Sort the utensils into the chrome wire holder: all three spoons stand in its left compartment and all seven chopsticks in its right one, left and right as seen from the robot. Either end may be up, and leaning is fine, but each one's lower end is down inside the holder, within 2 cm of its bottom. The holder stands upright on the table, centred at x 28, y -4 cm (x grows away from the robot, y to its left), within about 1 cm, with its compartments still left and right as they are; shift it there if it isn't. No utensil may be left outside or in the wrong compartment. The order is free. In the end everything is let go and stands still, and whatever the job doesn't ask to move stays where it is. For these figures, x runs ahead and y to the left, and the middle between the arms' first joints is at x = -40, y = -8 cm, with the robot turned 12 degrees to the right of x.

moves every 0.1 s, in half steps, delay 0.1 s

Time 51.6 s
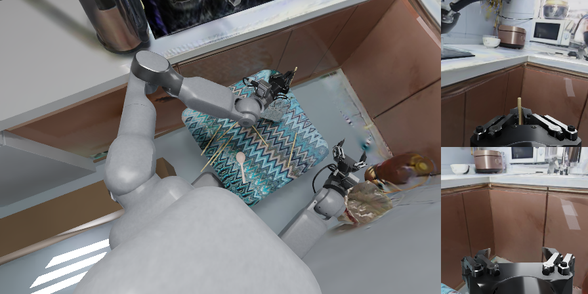C575 R638721316557527578581500441088e535718192 L579703388570518569572487431005e444657352

L500514500
L502528499
L499554496
L499568496
L498580494
L499552498
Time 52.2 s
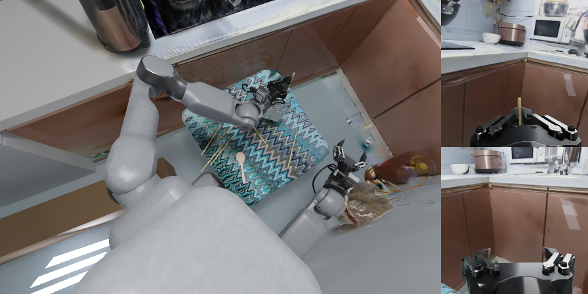C575 R638721316557527578581500441088e535718192 L579716387570518569572487431005e447662351

L499552498
L500560497
L500576493
L498554497e504542482
L497540500e500540480
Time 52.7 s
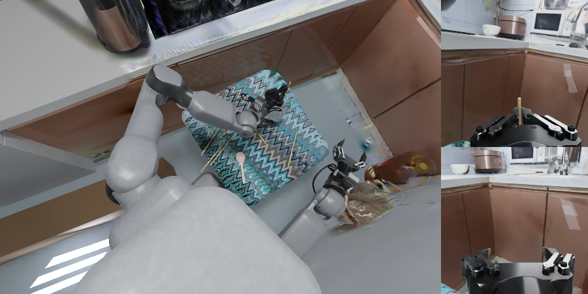C575 R638721316557527578581500441088e535718192 L580730386570518569571487431005e450669348

L498538501
L500536500
L500528500
L498524501
L499520498e496526485
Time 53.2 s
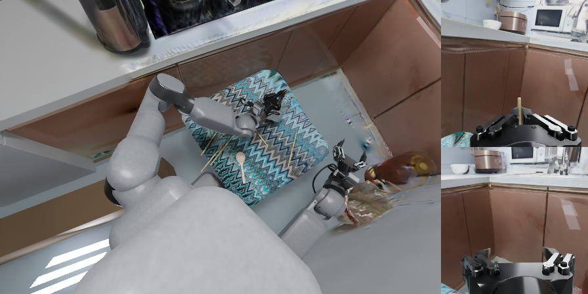C575 R638721316557527578581500441088e535718192 L579738386570518569572487432005e451676345

L499516498e492528483
L498516501
L501514502
L500514500
L498508501
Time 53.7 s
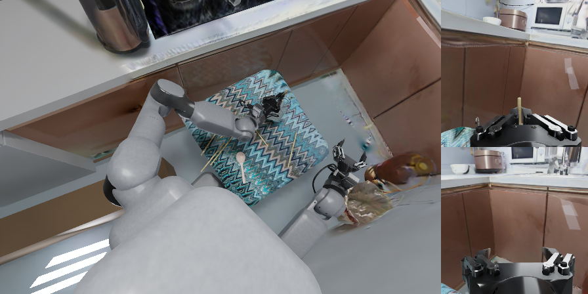C575 R638721316557527578581500441088e535718192 L580742385570518569572487432005e450680342

Le496514491
Le494512492
hold
hold
hold
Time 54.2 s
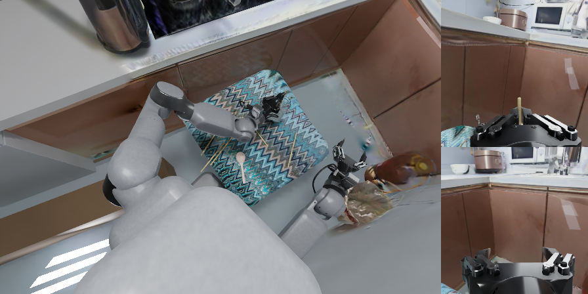C575 R638721316557527578581500441088e535718192 L579742385570518569572487432005e450681341

L501500502501498502526
L501500502500498500526
L502498499502500499520
L498498501500500500505
hold
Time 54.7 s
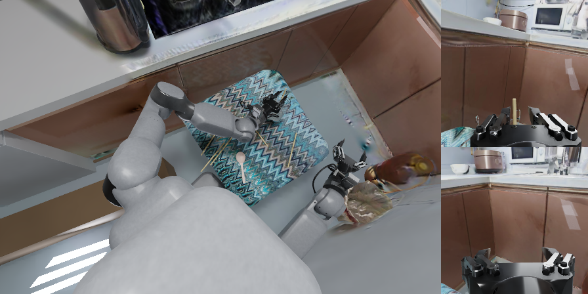C575 R638721316557527578581500441088e535718192 L580742385569518570572487432029e450681341

hold
hold
L492496489492496503500
L482492479483492508500
L473488460474492509500
L462488449467490510500
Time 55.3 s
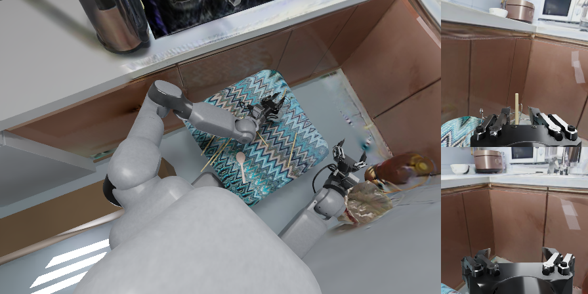C575 R638721316557527578581500441088e535718192 L575743382564530571577484438029e447680342

L460494440467488510500
L462498439470488510500
L476500455480494507500
L474504459482494506500
L463514450474490509500
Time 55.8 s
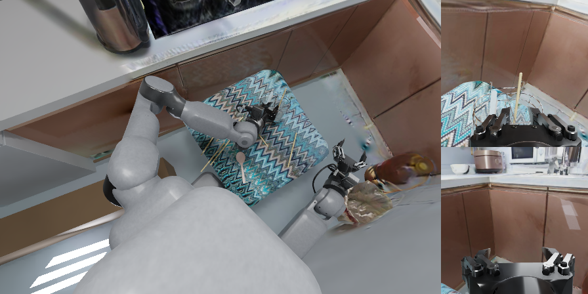C575 R638721316557527578581500441088e535718192 L565744369553552567584478451029e442677344

L471512452478494507500
L471512454480494507500
L459522448477490510500
L466520448478492507500
L467522450478492507500
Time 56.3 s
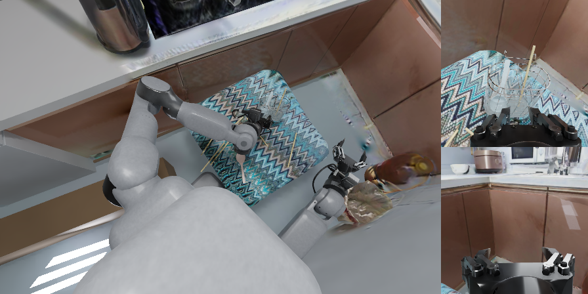C575 R638721316557527578581500441088e535718192 L556749356544569557589475462029e440677343

L462526449477492510500
L464524449477492510500
L466526451477492510500
L464530449476490508500
L467530452479490508500
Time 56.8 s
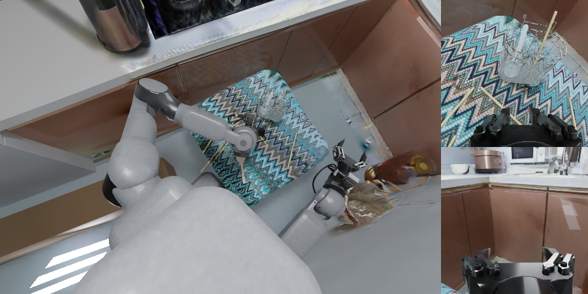C575 R638721316557527578581500441088e535718192 L546756343532584544594476476029e439678342

L467530452479492508500
L467534450474490509500e500496503
L469530456477492510500e502490506
L471530464479492508500
L467538460476488511500
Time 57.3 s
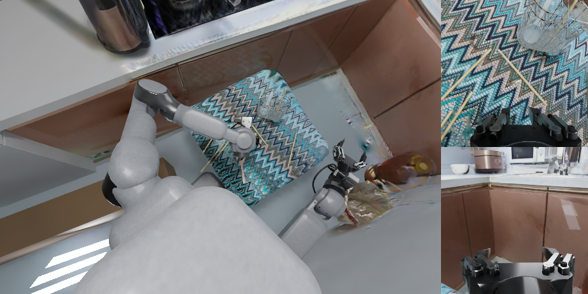C575 R638721316557527578581500441088e535718192 L538764330522594527597480488029e438679342

L474532469482490509500
L477532470479490508500e502496503
L476536465473490510500e505492506
L480528483482492509500
L486524488483492508500
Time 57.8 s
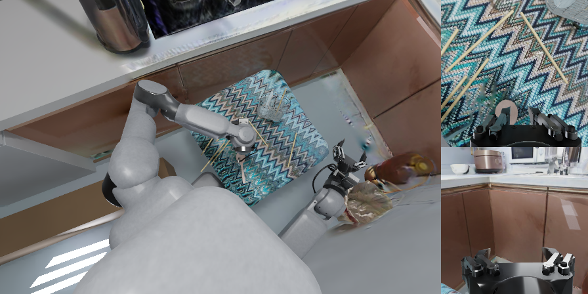C575 R638721316557527578581500441088e535718192 L531773321512599508599488500029e438680341

L488524484480492507500
L490522490483492508500
L491520492488494507500e507500502
L496512495492496503500e505496504
L499510498492496503500
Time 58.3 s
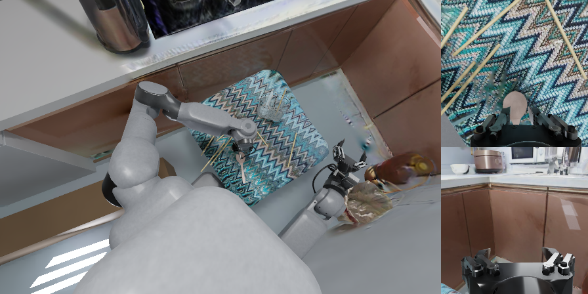C575 R638721316557527578581500441088e535718192 L529778318506600495600494507029e439681341

L498512497489496506500
L497514500488494504500
L497514500488494504500
L496516498486494505500
L499510498491496504500e502520486
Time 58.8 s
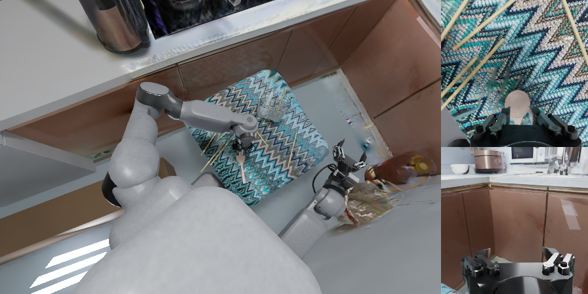C575 R638721316557527578581500441088e535718192 L528781316503599484599499511029e440682340

L498504501e499516488
hold
hold
hold
L500502500500500500531
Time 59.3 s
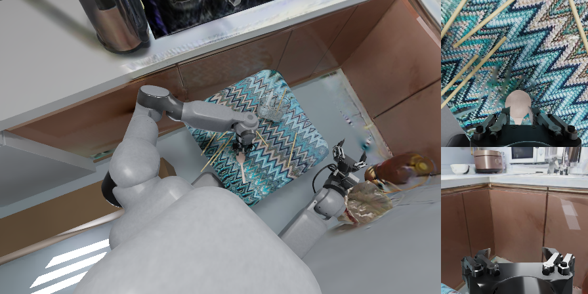C575 R638721316557527578581500441088e535718192 L528781317502599483599500512029e440684339

L500502500500500500531
L500500500500500500521
L500500500500500500505
hold
hold
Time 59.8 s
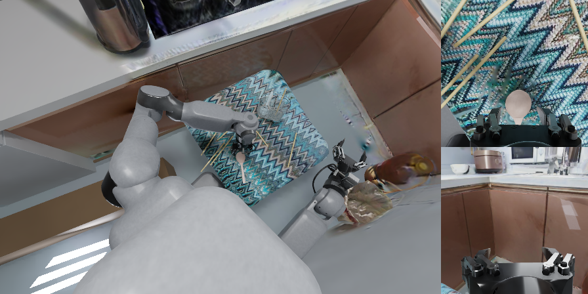C575 R638721316557527578581500441088e535718192 L528781317502599483599500512059e440684339

hold
L500512500
L500522500
L497524500
L497520500
L498518501e498518487
L498516501e498518484
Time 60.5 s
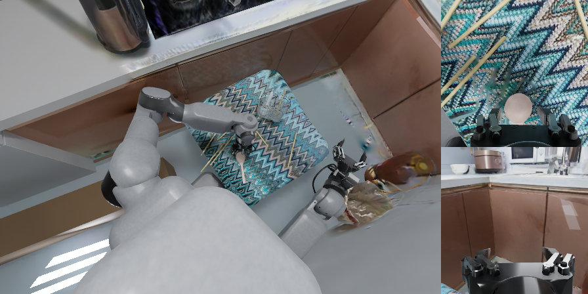C575 R638721316557527578581500441088e535718192 L528786317502599483599500512059e441686337

L499516498
L500516500
L500510500
L498504501
hold
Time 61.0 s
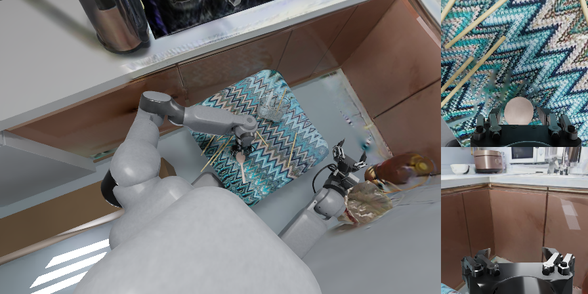C575 R638721316557527578581500441088e535718192 L528789317502598483599500512059e441688336

hold
hold
L500502500500500500460
L500500500500500500460
L499500498500500500460
L499500498500500500460
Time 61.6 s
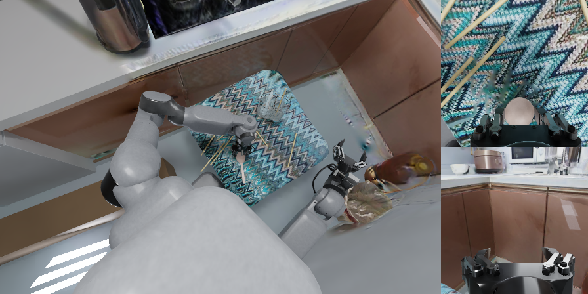C575 R638721316557527578581500441088e535718192 L528789317502598483599500512046e441688336

L499500498500500500460
L500500500500500500460
L502472503506504501490
L504444509508506501490
L520414527517512500490
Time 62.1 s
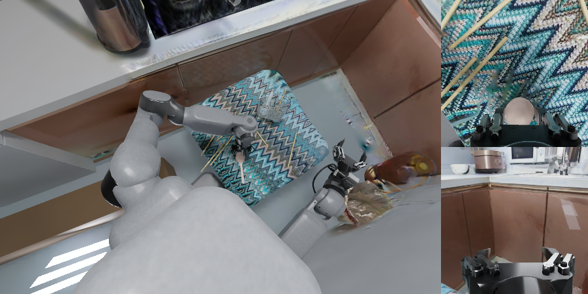C575 R638721316557527578581500441088e535718192 L528784317501599485599501510046e442685338

L528400547524516499490
L538398557526518498490
L539404566529516498490e538434544
L541410572529516498490e544424545
L540414577529516498490
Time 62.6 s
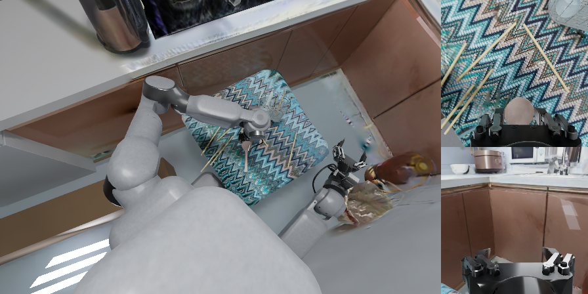C575 R638721316557527578581500441088e535718192 L536760332500600509600500496046e448674345

L542420583530514497490
L545422581532514496490e536430528
L547424580534514495490e534420529
L545424586534514495490
L544430582535514494490
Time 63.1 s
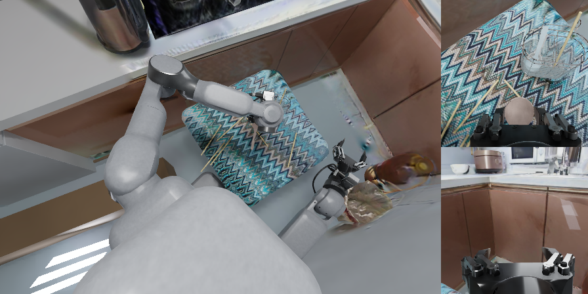C575 R638721316557527578581500441088e535718192 L546741353506593537599500483046e457658352

L543432580535512494490e522436513
L538440571534512492490e521432514
L536438575537514490490
L530448563536512491490
L526454555534510492490e511462504
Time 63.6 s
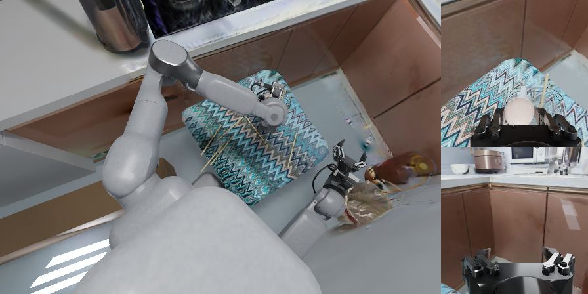C575 R638721316557527578581500441088e535718192 L556726373519575564596500472046e460646354

L526458548534512489490e512462503
L524458545536512488490
L515466534534510489490
L512470526534510489490
L509478516528510491490
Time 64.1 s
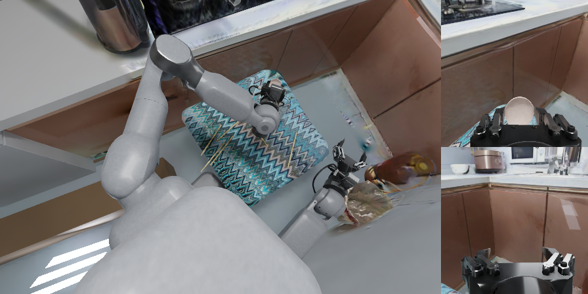C575 R638721316557527578581500441088e535718192 L563715384533547582593500462046e462642355

L504486509523508490490e510494500
L501494504514504495490e510492500
hold
L503496500
L501496502
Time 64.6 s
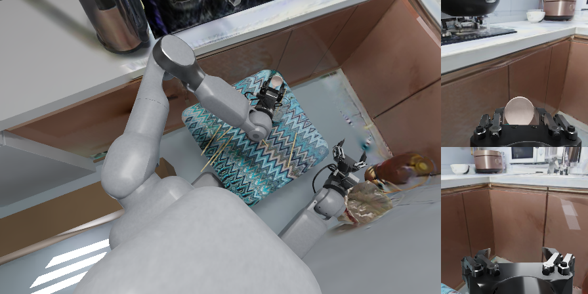C575 R638721316557527578581500441088e535718192 L563714385538537585591500459046e463641354

L501496502
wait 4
L499514498
L499526498
L496554495
L498570494
L495582494
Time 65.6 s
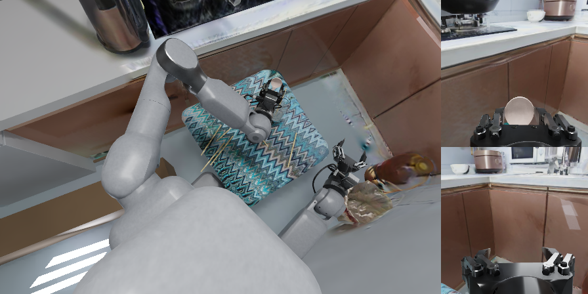C575 R638721316557527578581500441088e535718192 L563722385538536585591500459046e465646354

L495550496e497542492
L495550496e493546490
L496562498
L494574495
L496550495
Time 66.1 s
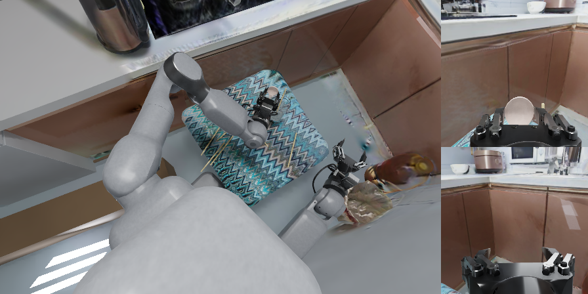C575 R638721316557527578581500441088e535718192 L563736384538536585591500459046e466656351

L498540497e489544488
L498538497e485548486
L492542496
L494532499
L500522497
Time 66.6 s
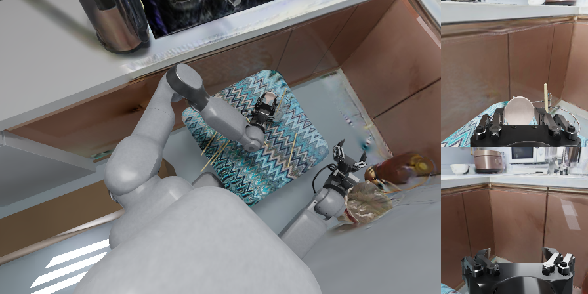C575 R638721316557527578581500441088e535718192 L562745383538537585591501459046e466665348

L499520498e487530490
L500518497e482534489
L494522499
L496518501
L497516500
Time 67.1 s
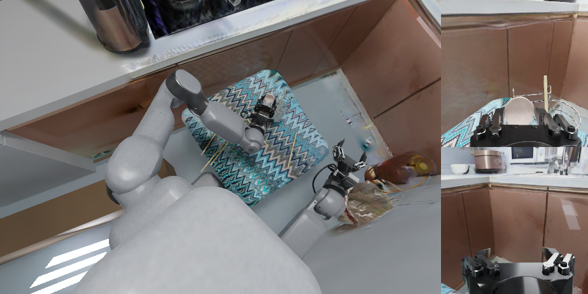C575 R638721316557527578581500441088e535718192 L562749383538537585591501459046e464670346

L500510497
L500506497e491514494
Le489512496
L497504500
hold
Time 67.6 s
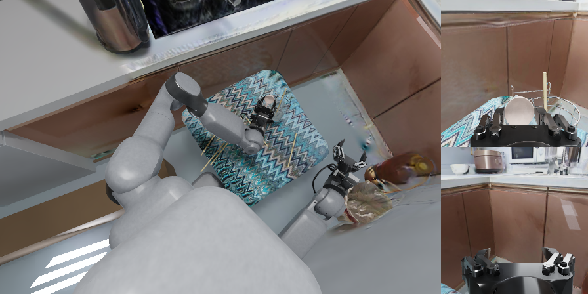C575 R638721316557527578581500441088e535718192 L563750382538537585591500459046e464672345

hold
hold
L498502501498500501514
L500502500498500501509
L500500500499500498507
hold
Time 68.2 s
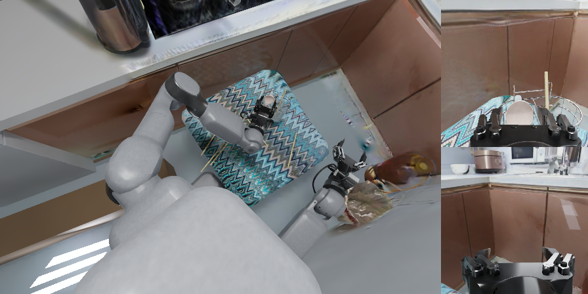C575 R638721316557527578581500441088e535718192 L562750383538537585591500459055e463672345

hold
hold
L492486483494502505500
L483472468486506511500
L474464459478510514500
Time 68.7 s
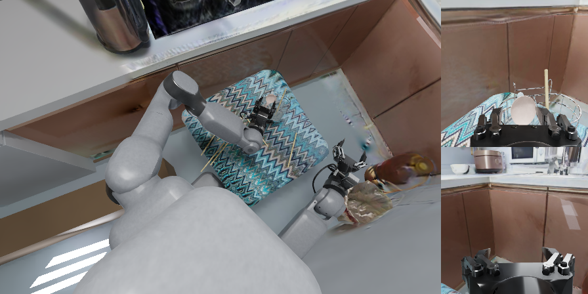C575 R638721316557527578581500441088e535718192 L560749379538543582590502457055e459669347

L465468456474512515500
L456488461472514516500
L453506468472514519500
L448526481472512519500
L453534488475512516500
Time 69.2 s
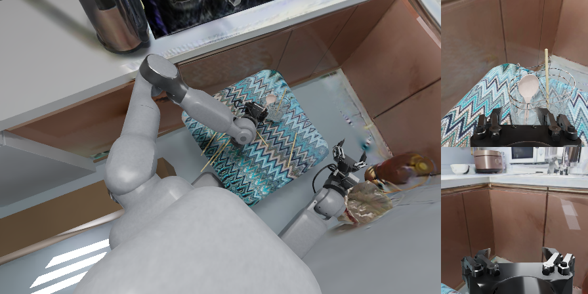C575 R638721316557527578581500441088e535718192 L549749371537567564585505447055e447659352

L469524498486506511500
L471530502487506510500
L463548498480508513500
L462542509484504512500
L468542511485506514500
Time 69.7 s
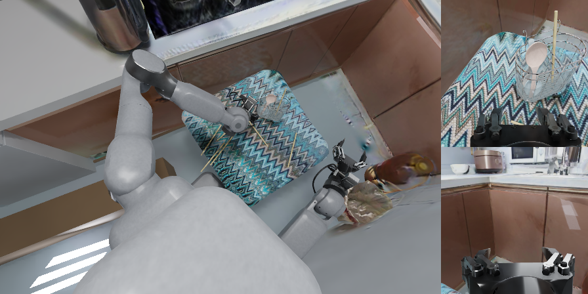C575 R638721316557527578581500441088e535718192 L540759368532581548579504439055e439655352

L466556505479510516500
L468546514484506512500
L474542515487504512500
L479542508484506512500
L482538509486504511500
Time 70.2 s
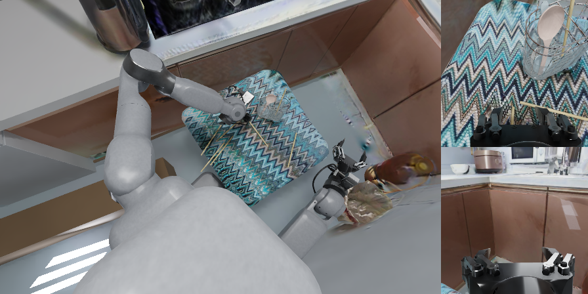C575 R638721316557527578581500441088e535718192 L533772368525592530573502432055e438654352

L486528511492502509500
L495524506490504507500
L495522504490504507500
L494518509492502506500
L496516505494502505500
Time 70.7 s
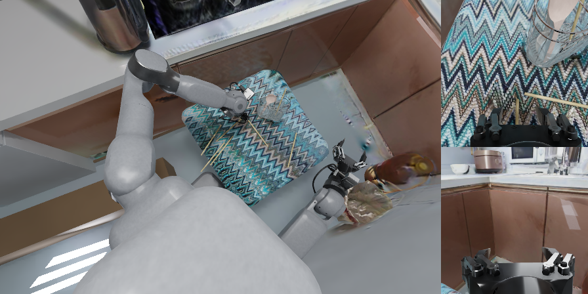C575 R638721316557527578581500441088e535718192 L530779369519596520571501429055e442655353

L498514507494502505500
L498514501494502505500
L496512505494502505500e526486505
L498510504495502504500e526480505
L498502511
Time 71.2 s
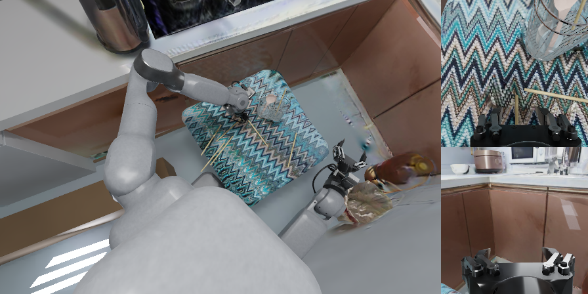C575 R638721316557527578581500441088e535718192 L529782369516598514569499428055e445655353

L501500504
hold
hold
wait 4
L500500500500500500463
L500500500500500500462
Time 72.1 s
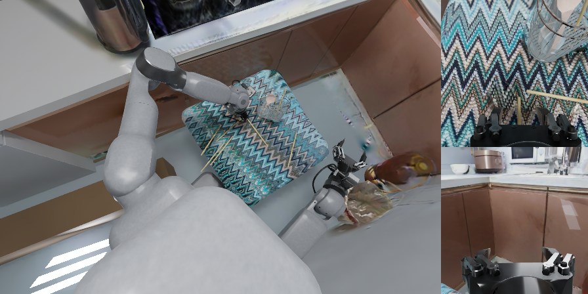C575 R638721316557527578581500441088e535718192 L529782370515598514569500428044e447653353

L500500500500500500474
L500500500500500500492
hold
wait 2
L500512500
L500522500
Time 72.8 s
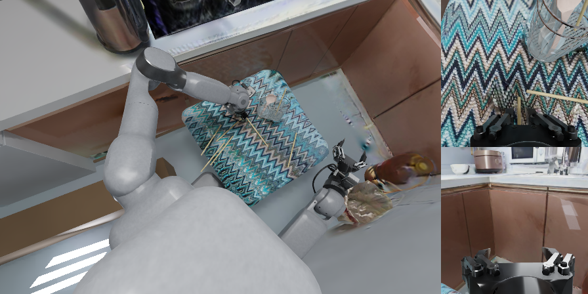C575 R638721316557527578581500441088e535718192 L530782370515598515569500428018e447653353

L496526498
L497522500
L497518500e518494501
L498516501e521490502
L497514502
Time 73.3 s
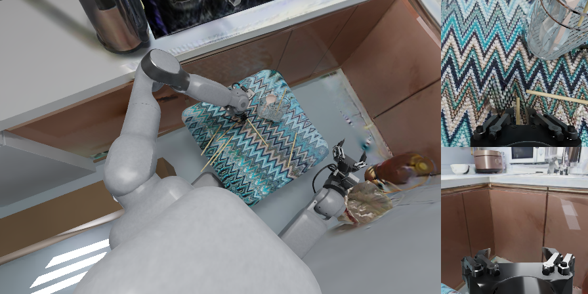C575 R638721316557527578581500441088e535718192 L530787369516598514569499428018e450655353

L500514503
L500510500
L497506500
hold
hold
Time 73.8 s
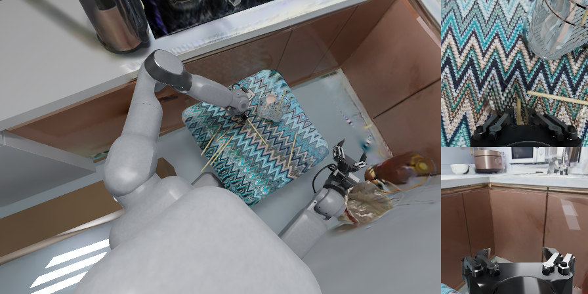C575 R638721316557527578581500441088e535718192 L530789370515598515569500428018e452655353

hold
hold
L497500500500500500482
L499500498500500500482
L500500500500500500491
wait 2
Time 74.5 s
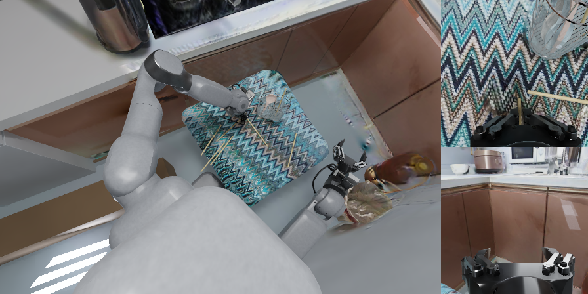C575 R638721316557527578581500441088e535718192 L530790370515598515569500428005e450654353

hold
L503474500504500495496
L506450501508500491496
L514420505517498482496
L528404504522498473496
L533396500523498470496
L538394501521498472496
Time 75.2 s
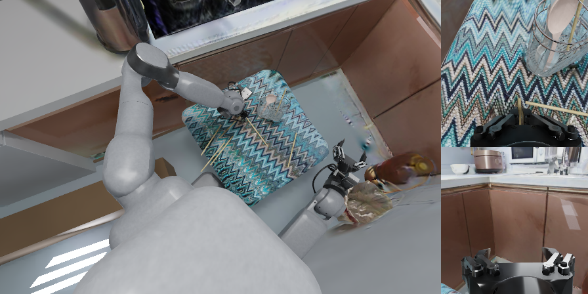C575 R638721316557527578581500441088e535718192 L534770373531590531571500430005e440648354

L546392505521498472496
L552394509521498472496
L554398509521498472496
L555398514522498473496
L558400514522498473496
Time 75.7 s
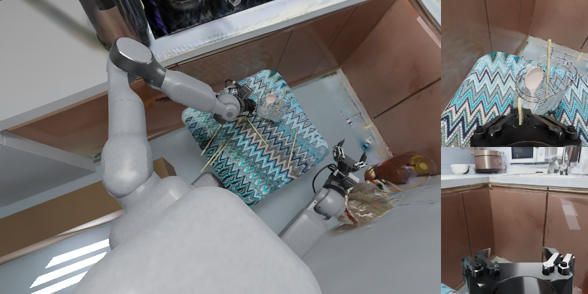C575 R638721316557527578581500441088e535718192 L546744376551571549572496431005e433644354

L560400517524496472496
L562406516524496472496
L566410515521498472496
L566416518523498470496
L563422520524496472496
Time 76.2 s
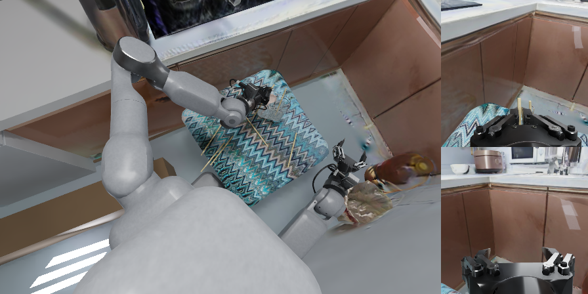C575 R638721316557527578581500441088e535718192 L563719382564542564573492432005e438645354

L559438518524496475496
L560442520524496472496
L553458520524496472496
L547468520524496472496
L531488514517496482496e528552487
